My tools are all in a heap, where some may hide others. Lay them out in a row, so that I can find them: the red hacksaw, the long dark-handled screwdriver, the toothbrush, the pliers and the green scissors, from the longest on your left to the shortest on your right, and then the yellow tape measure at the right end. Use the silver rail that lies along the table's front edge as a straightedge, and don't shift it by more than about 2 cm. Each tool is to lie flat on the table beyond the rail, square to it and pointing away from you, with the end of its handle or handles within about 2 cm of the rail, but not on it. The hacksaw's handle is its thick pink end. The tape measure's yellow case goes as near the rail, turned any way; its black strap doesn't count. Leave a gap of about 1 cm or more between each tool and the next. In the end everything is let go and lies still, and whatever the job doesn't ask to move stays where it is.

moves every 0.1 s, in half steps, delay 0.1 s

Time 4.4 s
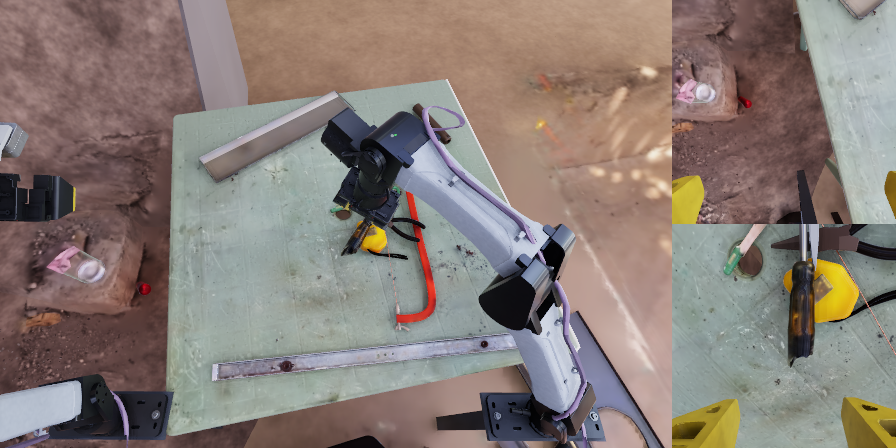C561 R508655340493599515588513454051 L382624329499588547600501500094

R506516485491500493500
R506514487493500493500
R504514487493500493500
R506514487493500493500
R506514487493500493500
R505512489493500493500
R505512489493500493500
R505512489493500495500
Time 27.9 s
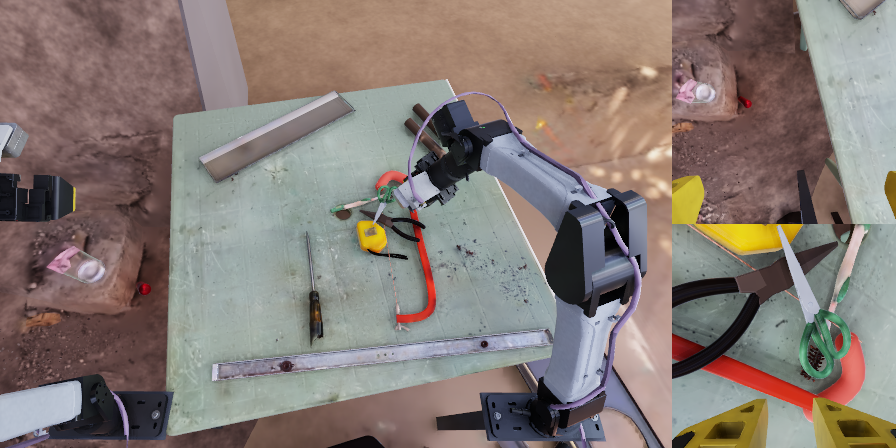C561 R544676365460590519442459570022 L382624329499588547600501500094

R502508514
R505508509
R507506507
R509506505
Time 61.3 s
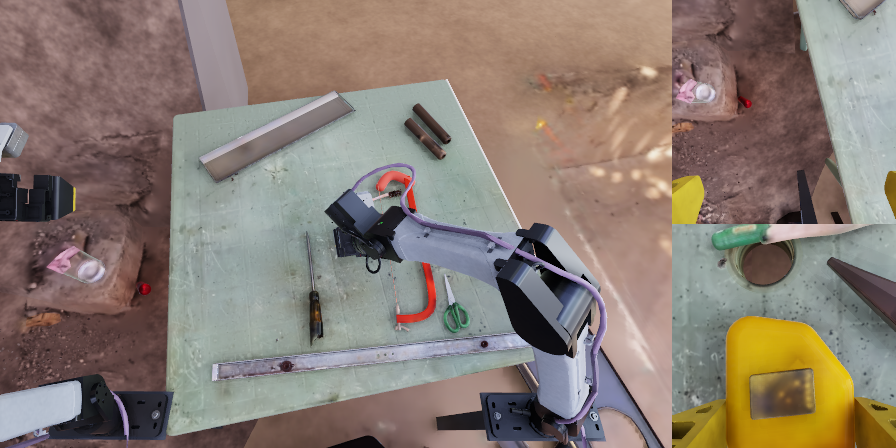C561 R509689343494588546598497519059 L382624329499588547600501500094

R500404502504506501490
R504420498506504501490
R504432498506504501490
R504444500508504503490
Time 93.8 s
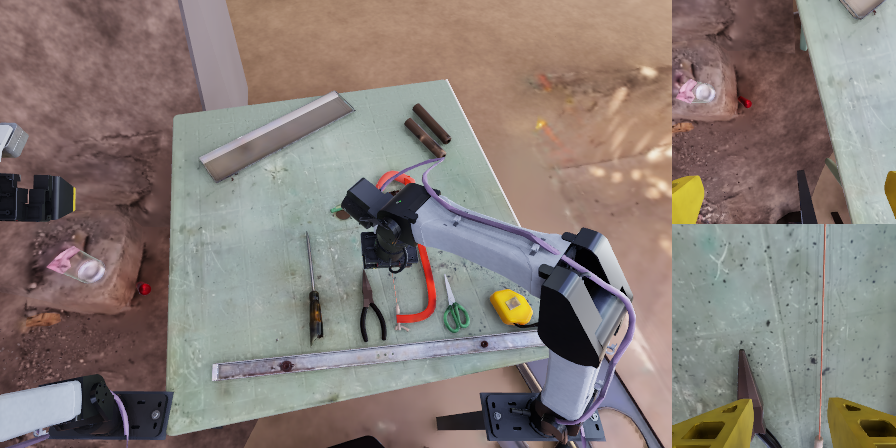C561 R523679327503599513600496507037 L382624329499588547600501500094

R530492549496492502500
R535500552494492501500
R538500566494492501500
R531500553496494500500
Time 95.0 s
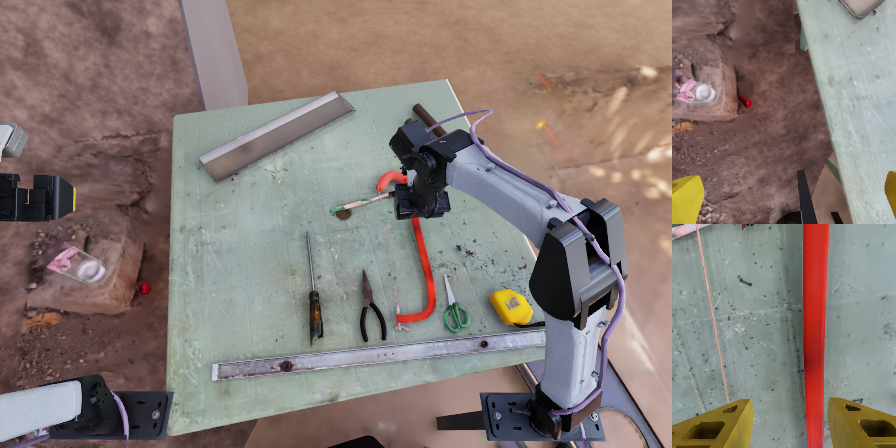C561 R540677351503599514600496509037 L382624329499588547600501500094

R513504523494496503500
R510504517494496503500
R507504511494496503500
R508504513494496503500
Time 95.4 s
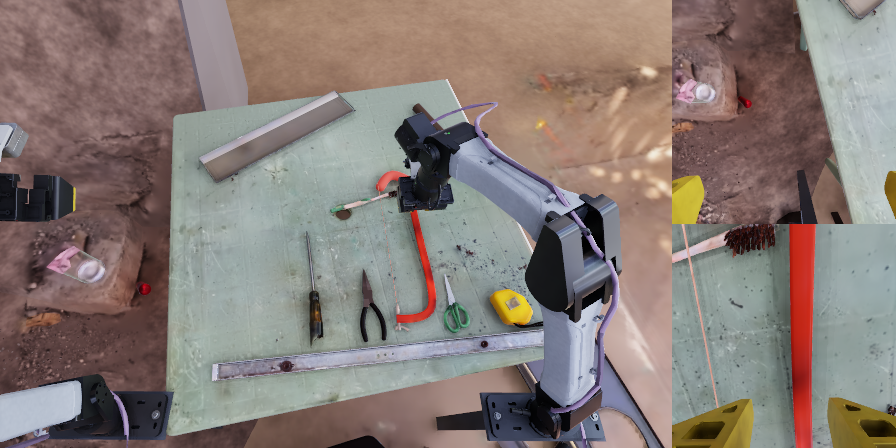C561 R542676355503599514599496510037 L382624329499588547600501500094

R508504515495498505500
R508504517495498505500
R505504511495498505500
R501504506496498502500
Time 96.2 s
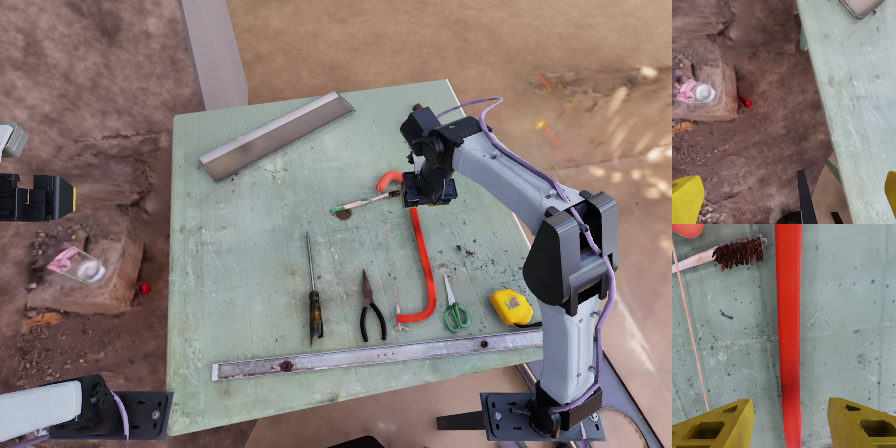C561 R544676358503599513599496510037 L382624329499588547600501500094

R498506500494498503500
R498506500
R496504502
R496504502
R496504502
R498506500
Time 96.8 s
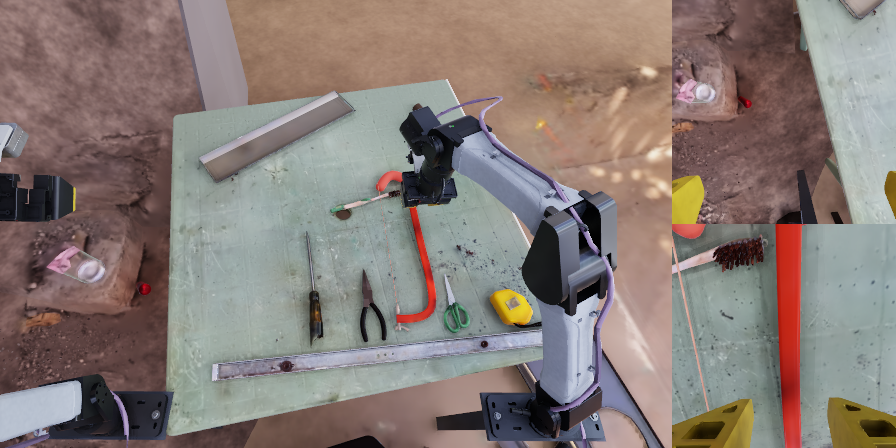C561 R544676358503599513599496510037 L382624329499588547600501500094

R496506500
R498506500
R498504502
hold
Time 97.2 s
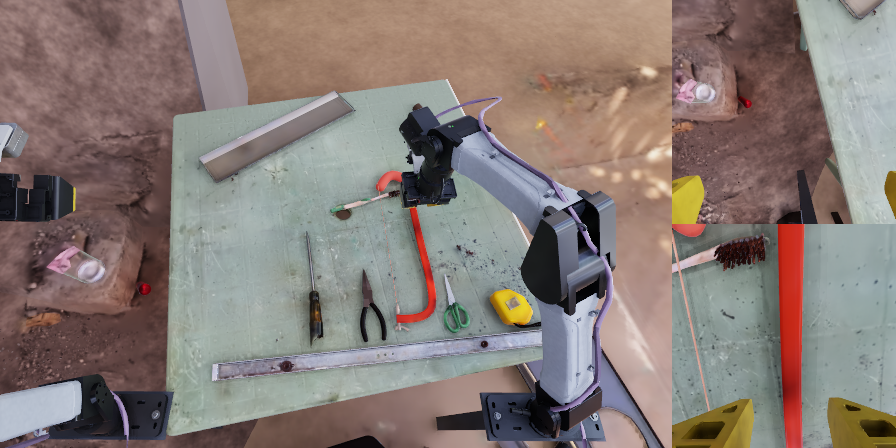C561 R543676358502599513599496511037 L382624329499588547600501500094

hold
hold
hold
hold
hold
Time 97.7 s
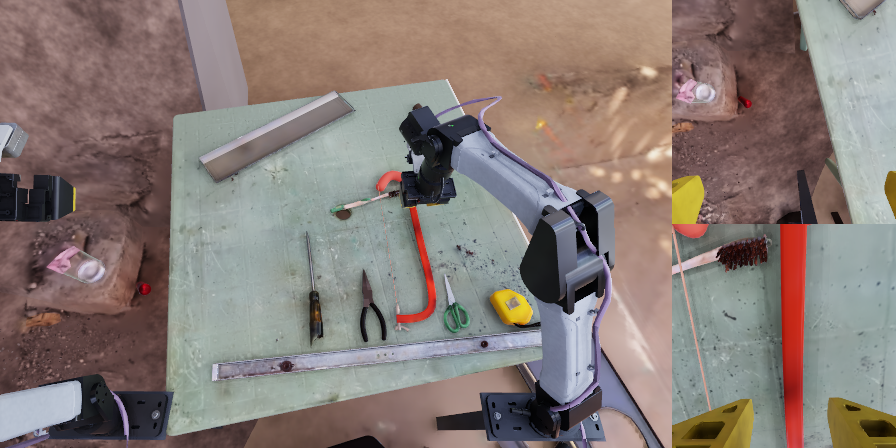C561 R543677358502599512599497511037 L382624329499588547600501500094

hold
hold
hold
R500516502
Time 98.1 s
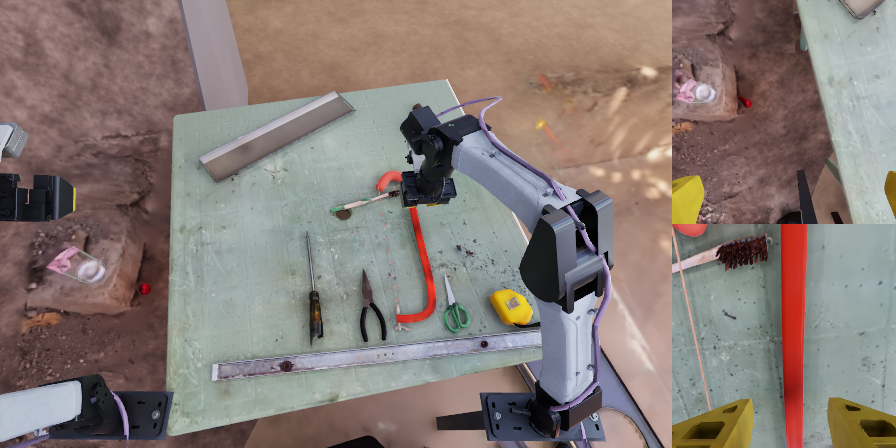C561 R543677358501599511599498511037 L382624329499588547600501500094

R500532504
R502552504
R504564503
R503564506
R501544508
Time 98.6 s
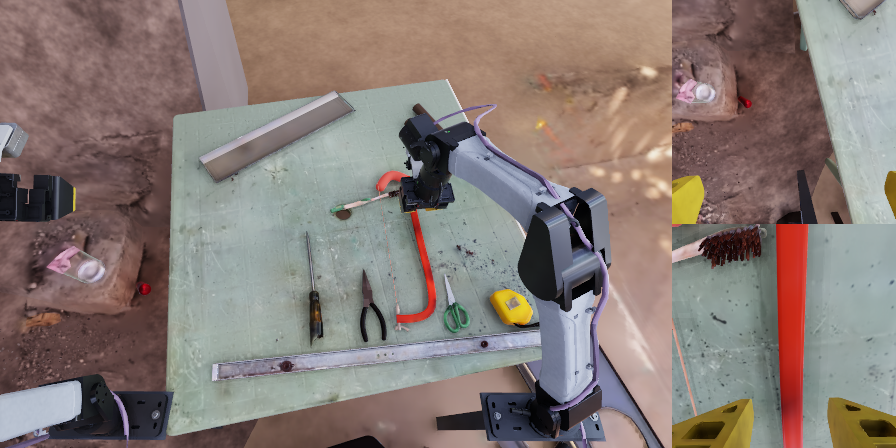C561 R544683358502600510599497511037 L382624329499588547600501500094

R499534508
R499530508
R500532504
R500534502
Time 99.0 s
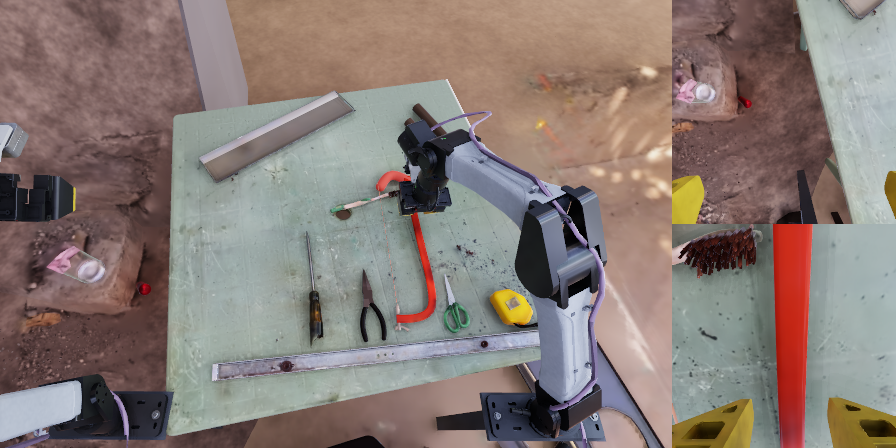C561 R544687359501599511599497511037 L382624329499588547600501500094

R502532502
R500530502
R502530500
R502528500
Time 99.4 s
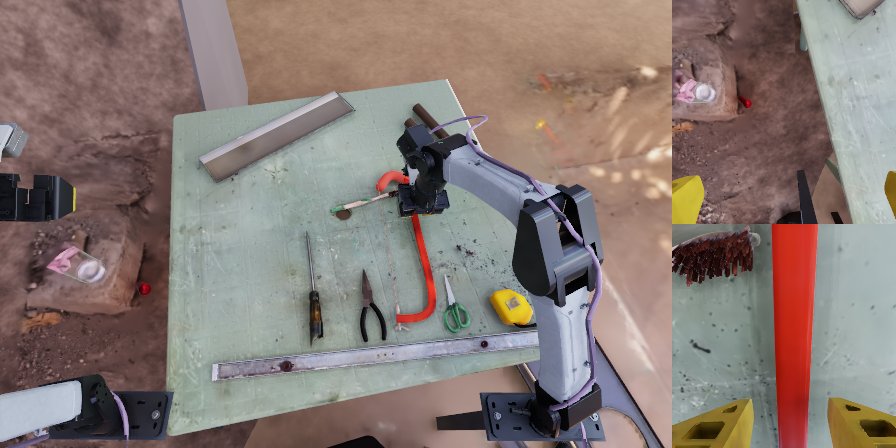C561 R544690360501599511599498511037 L382624329499588547600501500094

R502522498
R502518498
R502514498
R503512496
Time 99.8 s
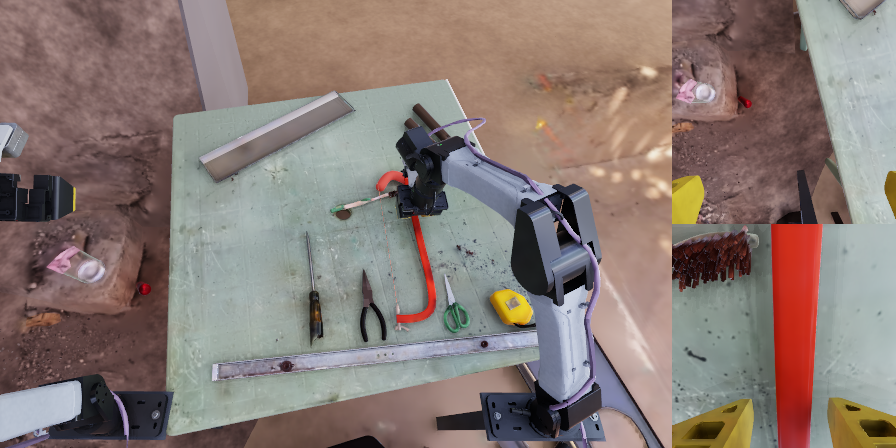C561 R543692360501599511599498511037 L382624329499588547600501500094

R503512496
R503514496
R503514496
R503512496
R503512496
R503512496
R503512496
R503512494
R503512496
R502508498
hold
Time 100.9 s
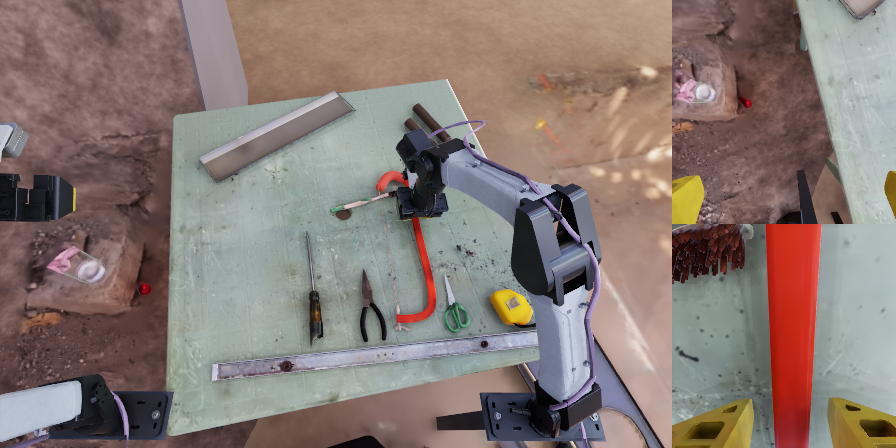C561 R544693360501599510599497511037 L382624329499588547600501500094

hold
hold
hold
hold
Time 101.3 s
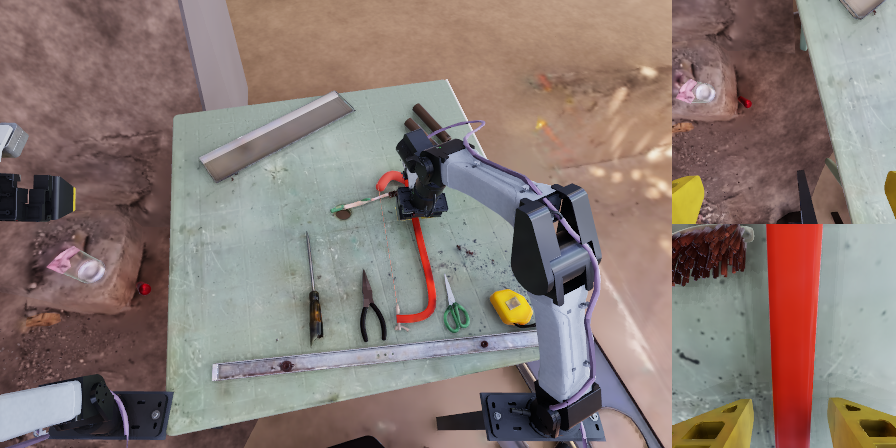C561 R544693360501599511599497511037 L382624329499588547600501500094

hold
hold
hold
R500500500500500500462
R500500500500500500462
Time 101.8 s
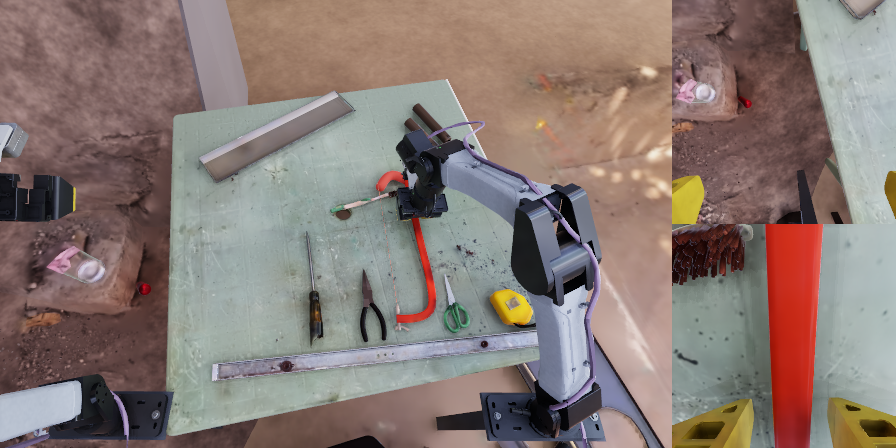C561 R544694360501599511599497511026 L382624329499588547600501500094

R500500500500500500485
R500498500500500500485
R500498500500500500485
R500486500
R500474500
R500450500
R498426502
R497408504
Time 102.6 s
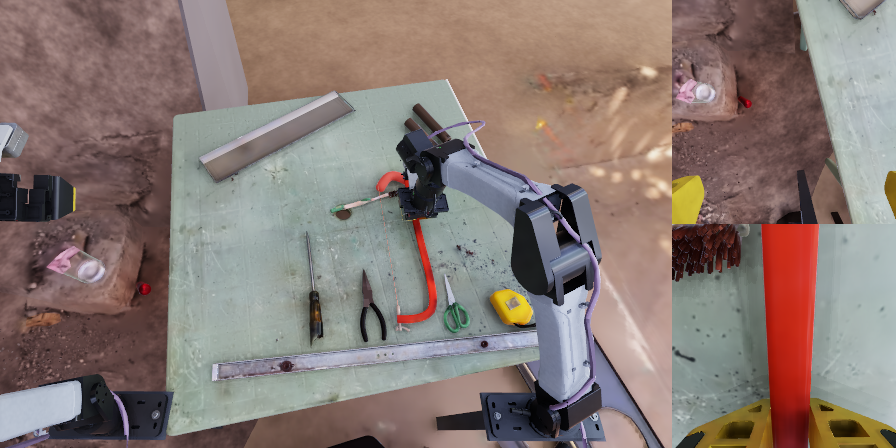C561 R544693359502600509599497511016 L382624329499588547600501500094

R493396511508500503490
R494414513511500505490
R495432511509500505490
R495442509509500505490
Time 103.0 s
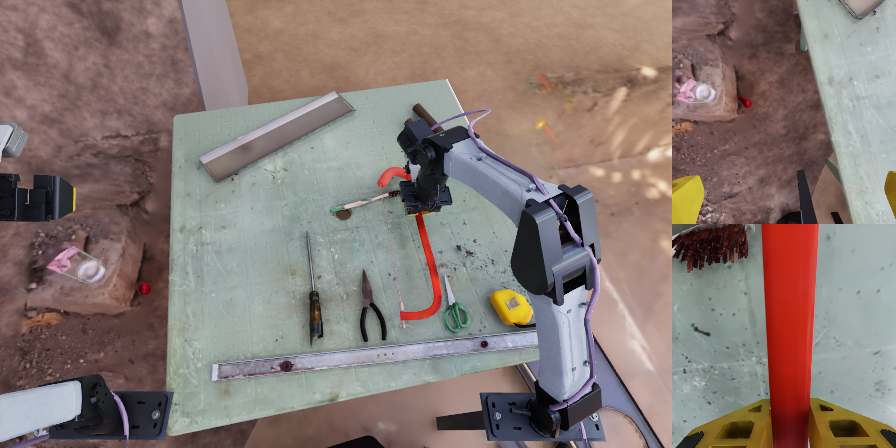C561 R544687359503600507599496511016 L382624329499588547600501500094

R494442513511500505490
R492444515513500506490
R490444519515500506490
R488444520515500506490
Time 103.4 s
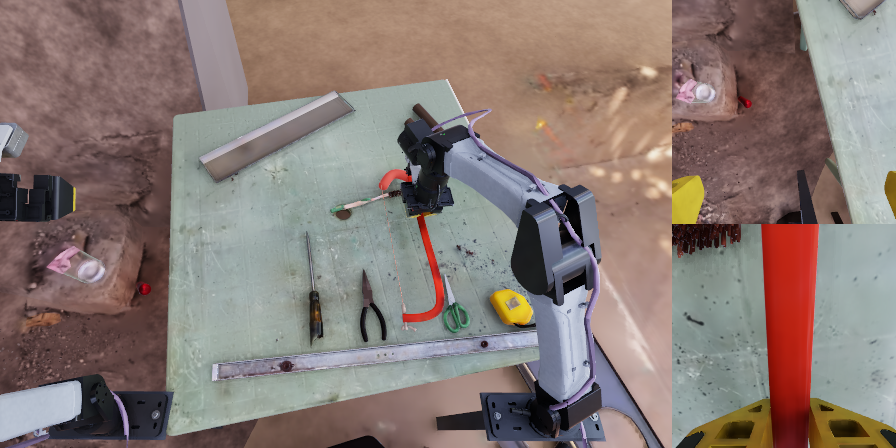C561 R545686357504600505599495511016 L382624329499588547600501500094

R490444519515500506490
R488444520515500506490
R490444519515500506490
R490444519515500506490
R490444519515500506490
R490444519515500506490
R490444519515500506490
R490448519515500506490
R492454515513500506490
R495464509509500505490
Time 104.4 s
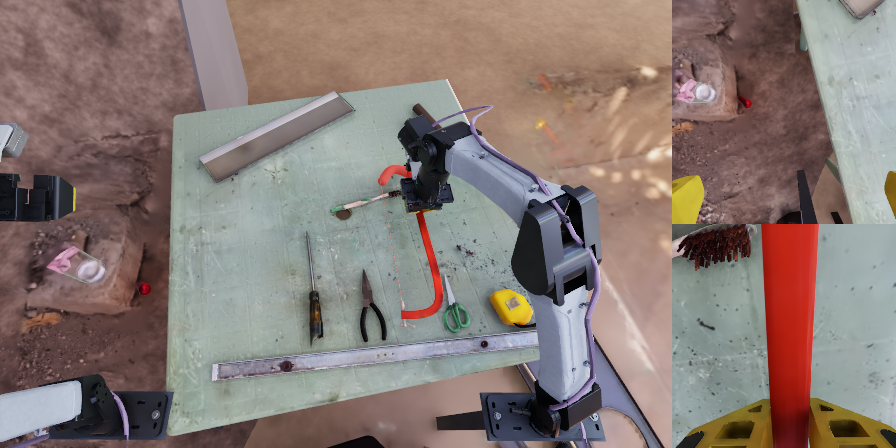C561 R544684359503600507599496511016 L382624329499588547600501500094

R497472506506500503490
R497476504506500503490
R497478504506500503490
R497478504506500503490
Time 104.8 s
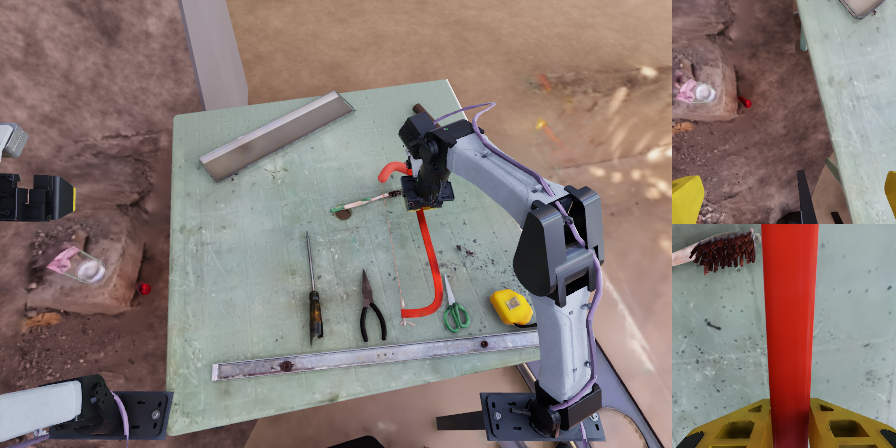C561 R544682359503600508599496511016 L382624329499588547600501500094

R497478504506500503490
R497478504506500503490
R497478504506500503490
R497480504
R499488504
R498496502
R498504502
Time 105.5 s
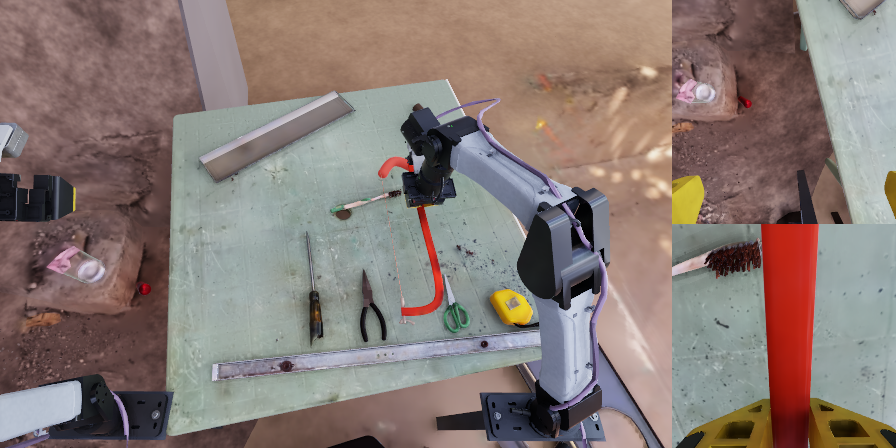C561 R544679360501599511599497511016 L382624329499588547600501500094

R498504502
R498504500
R502504498500506500490
R503504496500512500490
R509506491500522500490
R514506484498532500490
R520508479498542498490
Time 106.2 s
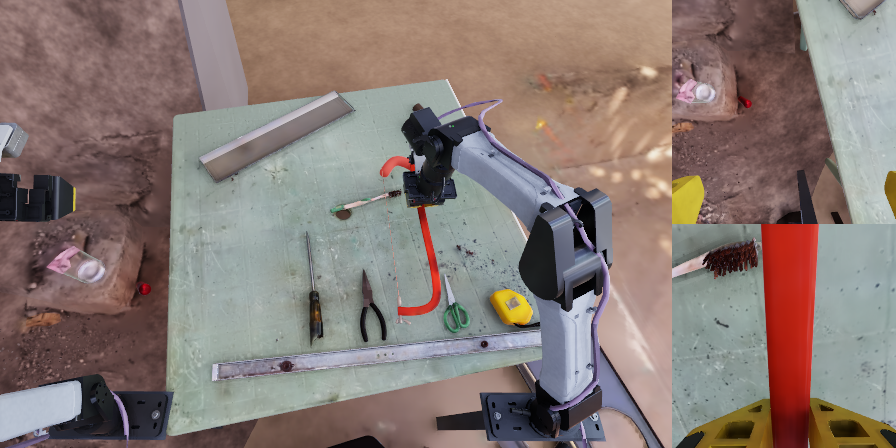C561 R544679359501599511600498506016 L382624329499588547600501500094

R524508479500550498490
R528510478500556498490
R528508478502558498490
R528508480502560498490
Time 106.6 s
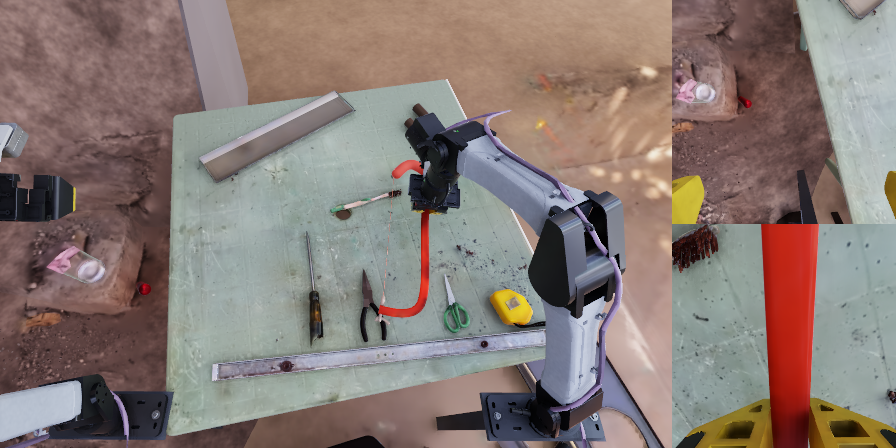C561 R547678355503600509599498485016 L382624329499588547600501500094

R530510482502560498490
R532510482502562498490
R534512482501562496490
R534512480501562496490
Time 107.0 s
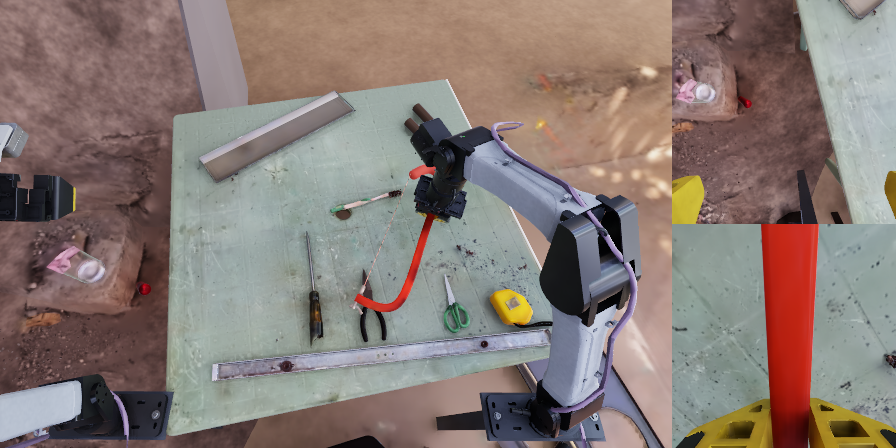C561 R550678352505600508591499459016 L382624329499588547600501500094

R534512480501562496490
R535512477501562494490
R535512477499562494490
R537512477499562494490
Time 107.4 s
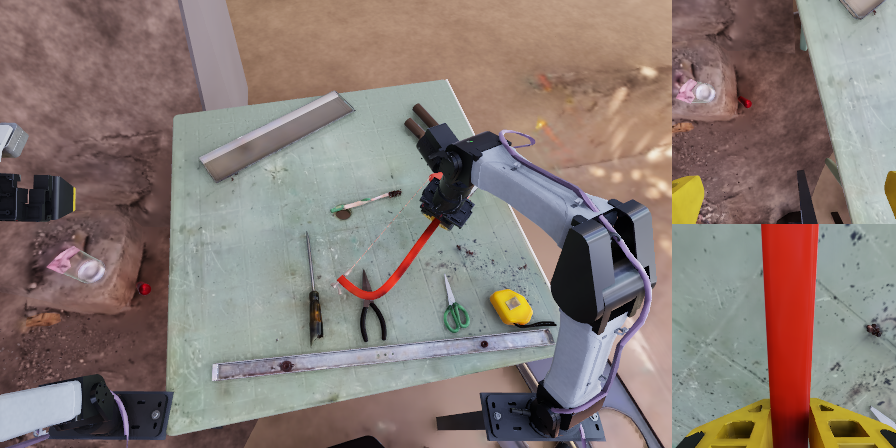C561 R553678349506600506577499436016 L382624329499588547600501500094

R539514475499562492490
R541514473499562492490
R541514473499560492490
R541514471497560492490
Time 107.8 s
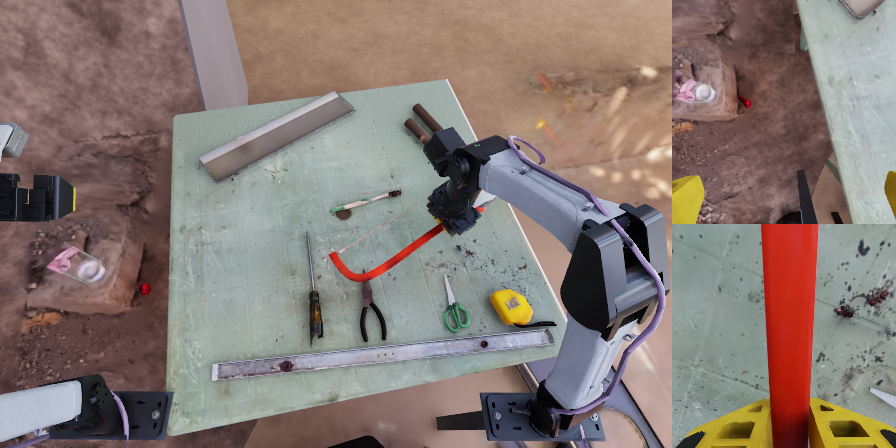C561 R556677347507600504556500417016 L382624329499588547600501500094

R541514471497560490490
R541516471497562490490
R540516469497560490490
R540526469495556491490
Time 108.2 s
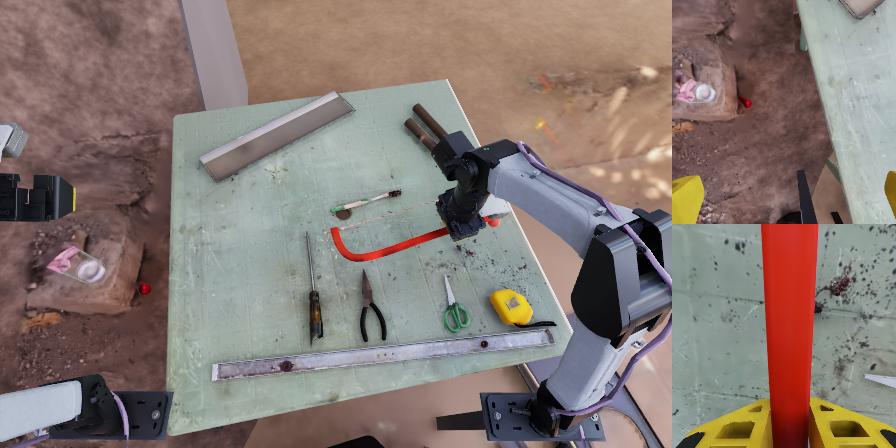C561 R560677344506600503531501405016 L382624329499588547600501500094

R539534471495554491490
R531550478495540489490
R524560483495526489490
R519560490497514490490
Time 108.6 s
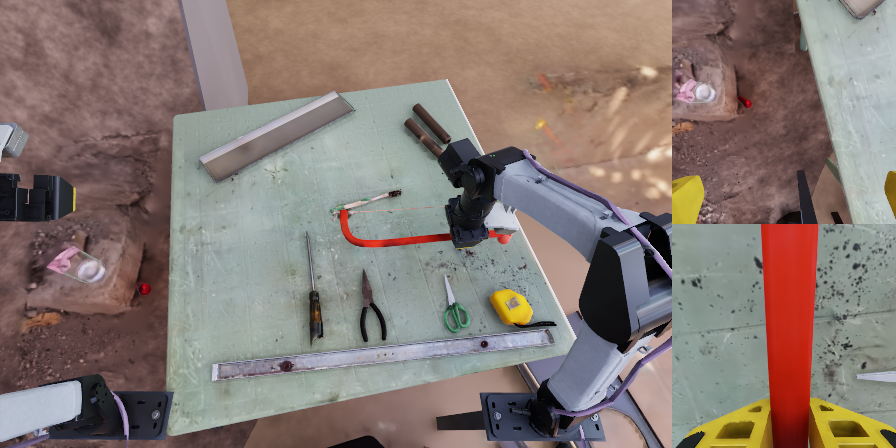C561 R563680342507600501509500400016 L382624329499588547600501500094

R517552492497508490490
R517550492495506489490
R517548492493506489490
R519550490493504489490
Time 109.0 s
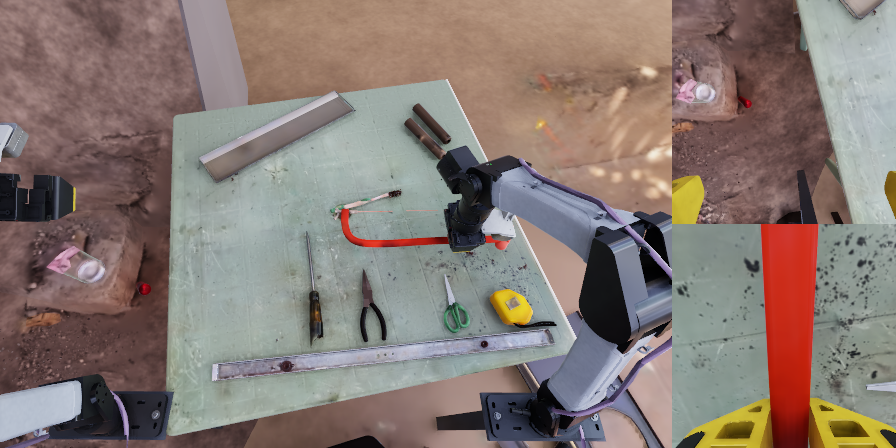C561 R563683342506600503506502400016 L382624329499588547600501500094

R520552485490504487490
R522556483488502487490
R522556483488502487490
R520558483488502487490
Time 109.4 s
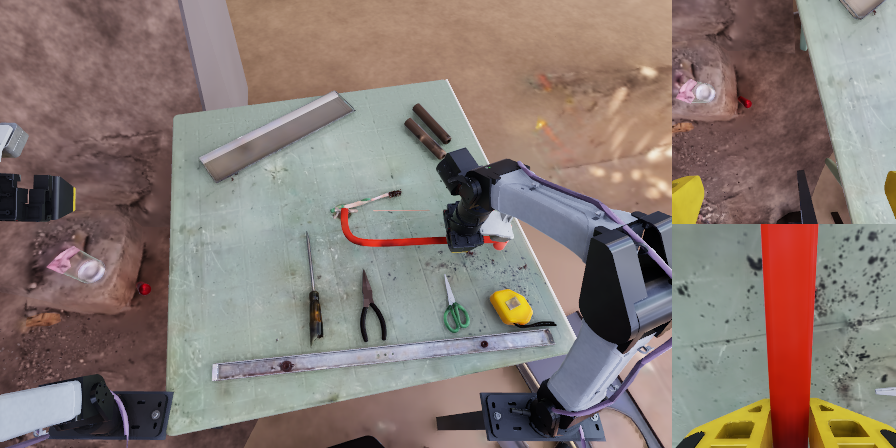C561 R563685343505600504505504400016 L382624329499588547600501500094

R522556481486502486490
R522552481486502486490
R522548481486502486490
R522546481486502486490
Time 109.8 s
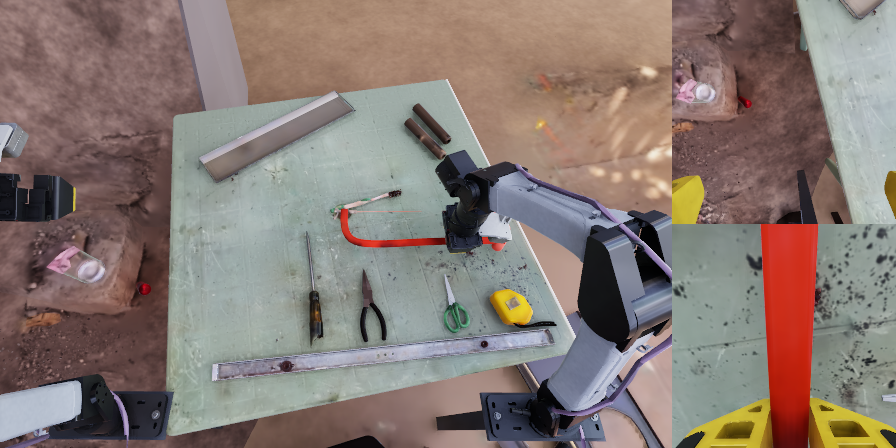C561 R563686343505600505505505400016 L382624329499588547600501500094

R524544479486502486490
R524544479486502486490
R524544479486502486490
R524544479486502486490
R524544479486502486490
R522540481486502488490
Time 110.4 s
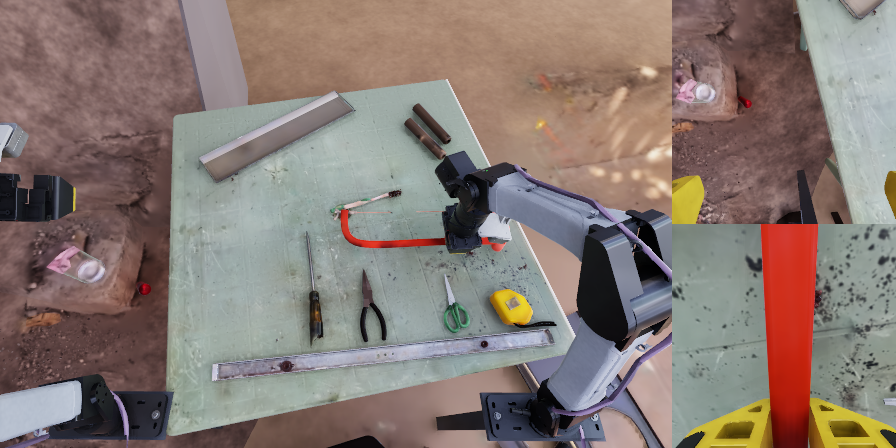C561 R563688343506600504505503400016 L382624329499588547600501500094

R516524486491502491490
R509508495497502494490
R506498497
R506498497
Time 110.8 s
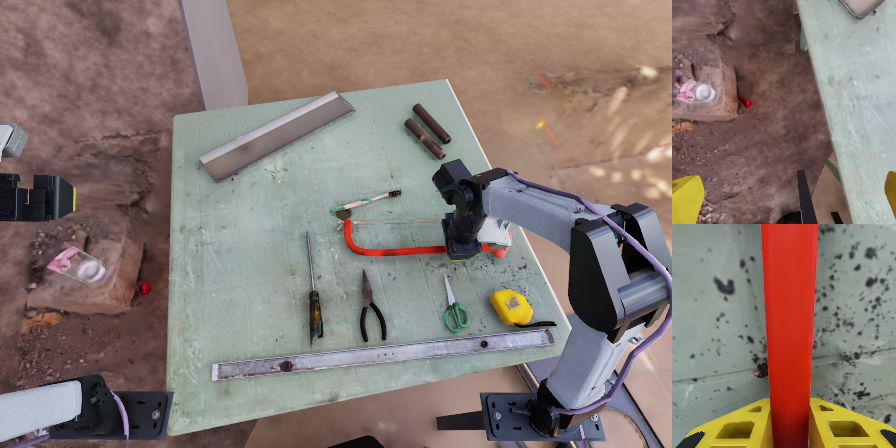C561 R565692341510600499505499400016 L382624329499588547600501500094

R504498498
R504498498
R504498498
R504498498
R504498498
R504498498
R501498496
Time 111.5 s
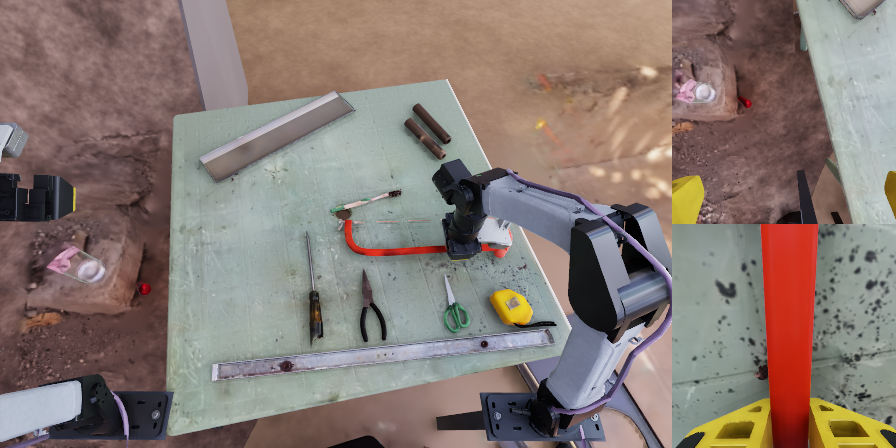C561 R565692341511599500504499400016 L382624329499588547600501500094

R501500496
R501500496
R501500496
R500500496
R500500496498500500517
R500498496498500500517
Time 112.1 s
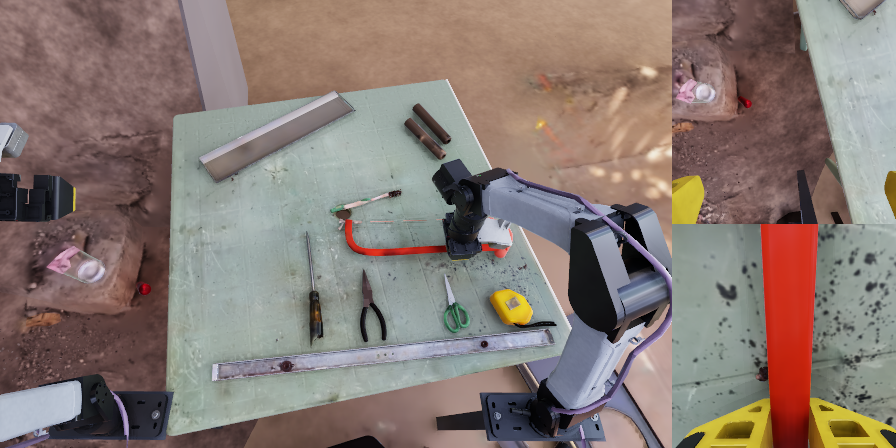C561 R566692341511599500504499400016 L382624329499588547600501500094

R500500496498500500515
R497500494
R497500494
R495500495
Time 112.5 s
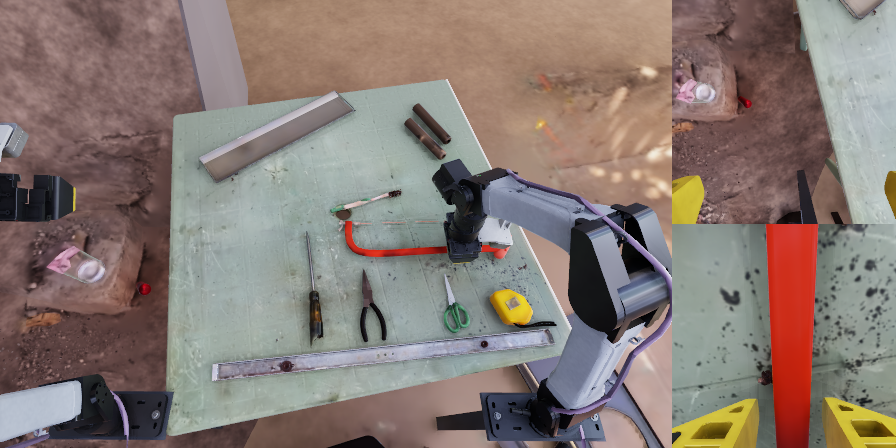C561 R566692341512599500504500400032 L382624329499588547600501500094

R495484495
R495468495
R495436495497500504500
R495406495497498506500
R503410496490494519500
R513430490482490533500
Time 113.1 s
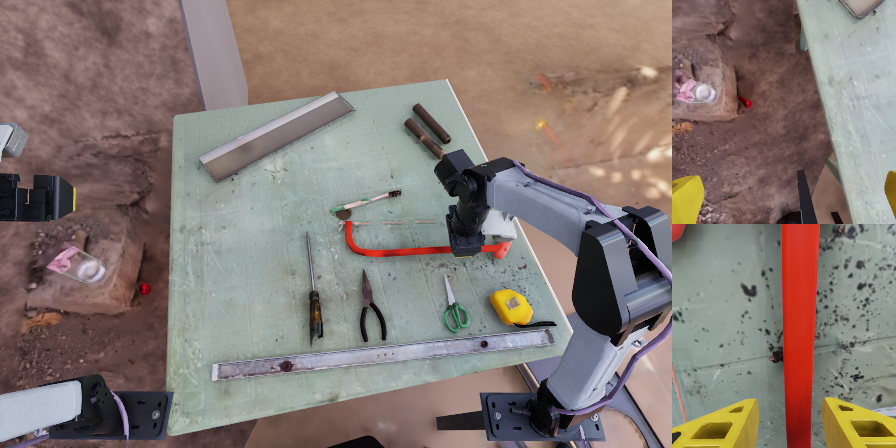C561 R566684343512599501504501400032 L382624329499588547600501500094

R518470486473484544500
R514494480470480550500
R500502484473476556500
R491508489473474562500
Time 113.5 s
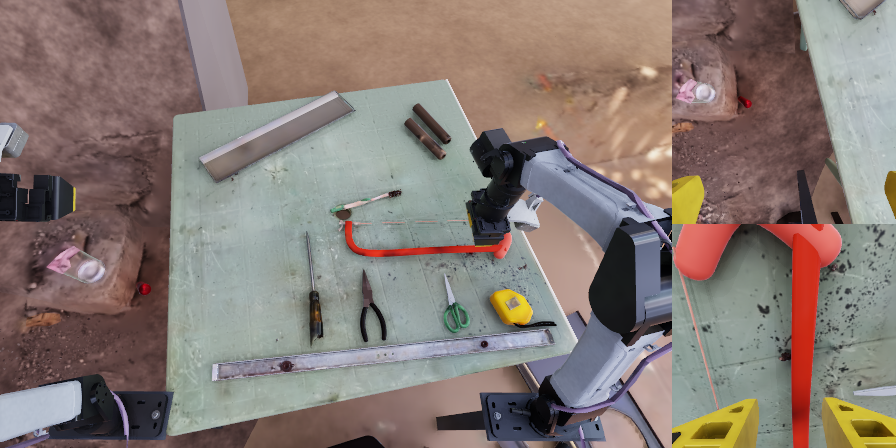C561 R573677344496600495505495400032 L382624329499588547600501500094

R489512493476474564506
R489512493478476563506
R481506490482480551500
R479500491486482548500
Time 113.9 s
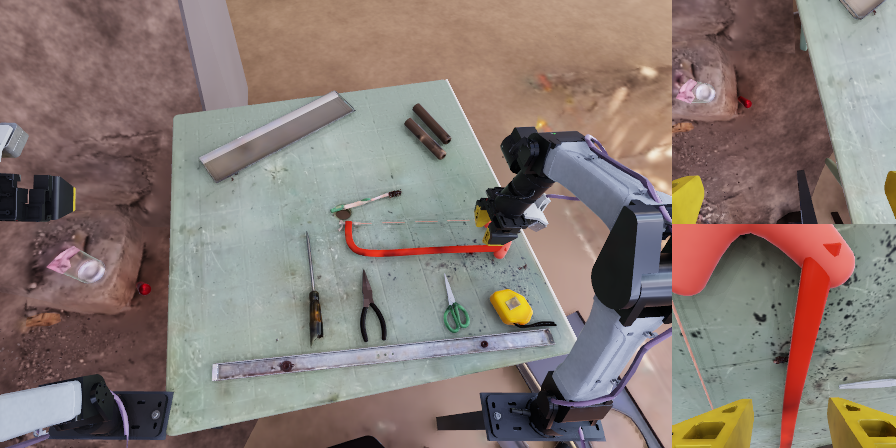C561 R578679345475596484515488402037 L382624329499588547600501500094

R479498491488484546500
R481500492487486544500
R487502494487488544500
R489500493487490544500
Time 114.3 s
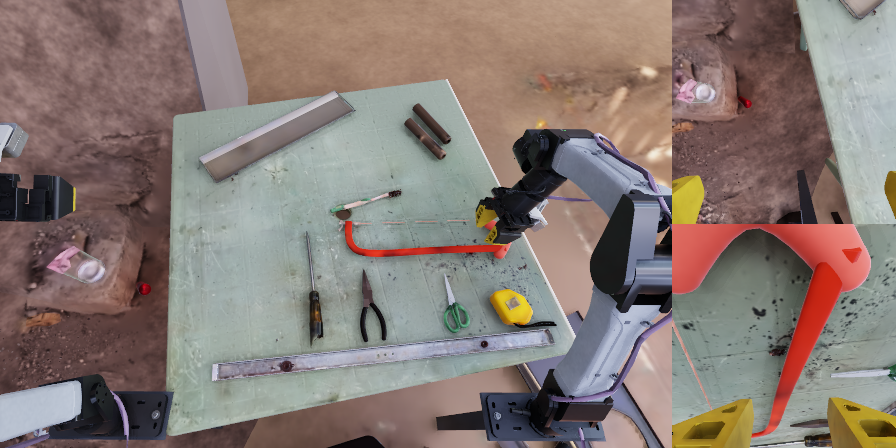C561 R578680345462590478523487404037 L382624329499588547600501500094

R487498494489490542500
R485496494491492539500
R481494492513460541500
R477494491536430544500
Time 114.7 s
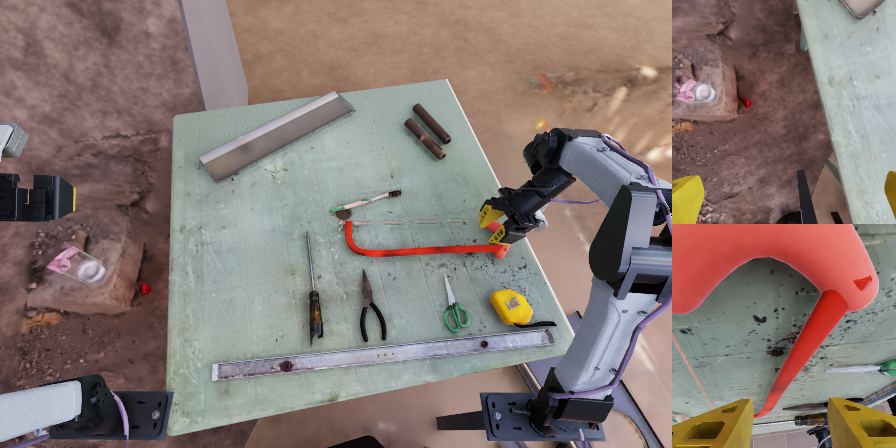C561 R580681346452584474530488405037 L382624329499588547600501500094

R475494493554406548500
R477494495563394549500
R477496495567386550500
R479496497571384552500
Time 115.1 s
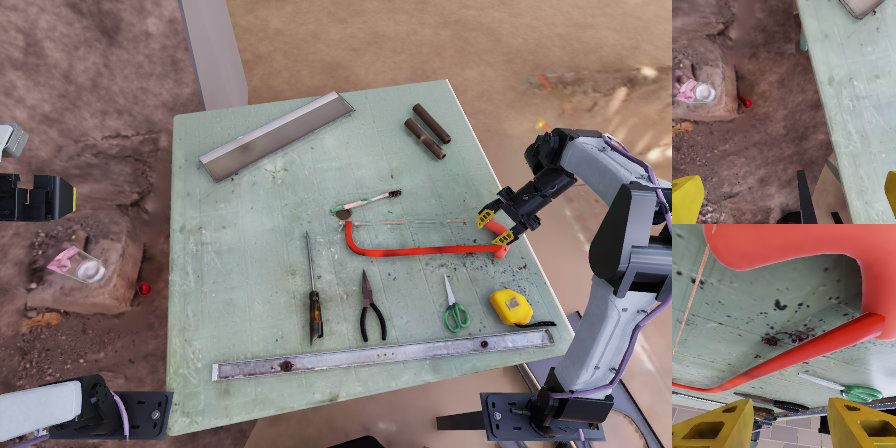C561 R580680344452583473567516427037 L382624329499588547600501500094

R479498497571382552500
R479498497573382551500
R477498497573382551500
R477498497573380553500
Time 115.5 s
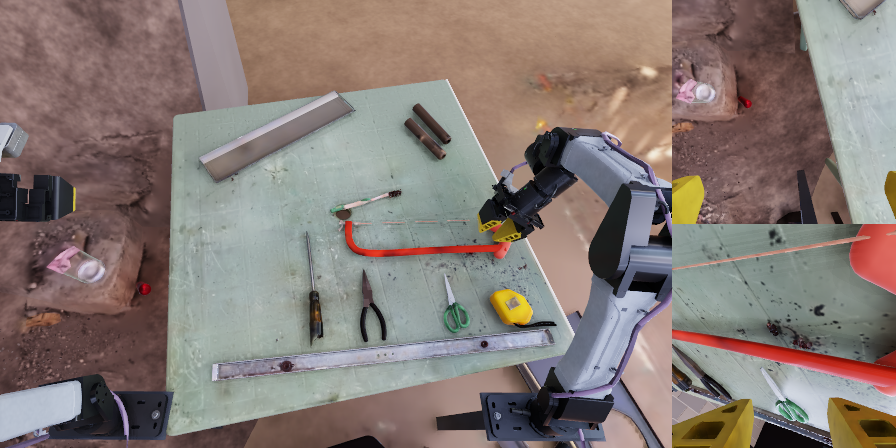C561 R580679342453584474588544484037 L382624329499588547600501500094

R477498497575380553500
R477498497575380553500
R477498497575380553500
R477498497575380553500
